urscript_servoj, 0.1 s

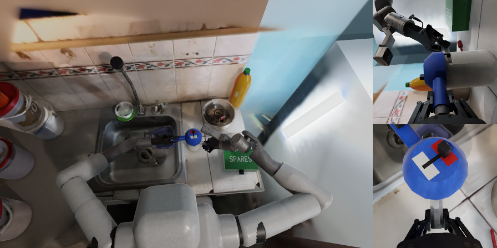R joints 57 74 -66 -118 62 47 21, 401 -156 254, 33 52 -79, 84 -54 -1, 20. L joints -79 41 117 -78 34 -38 46, 435 -9 281, 4 -100 0, 0 0 -100, 24. Camera 42 -45 1238, 45 -2 -89, -8 -100 -2
servoj([0.9903, 1.2915, -1.1507, -2.0642, 1.0789, 0.8270, 0.3720]) # right
rq_move(185) # right
servoj([-1.3702, 0.7213, 2.0388, -1.3582, 0.6009, -0.6557, 0.7987]) # left
rq_move(170) # left

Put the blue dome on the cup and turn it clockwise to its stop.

servoj([1.0156, 1.2742, -1.1666, -2.0104, 0.9785, 0.7920, 0.5090]) # right
rq_move(255) # right
servoj([-1.3682, 0.7217, 2.0395, -1.3579, 0.6012, -0.6567, 0.7988]) # left
rq_move(255) # left
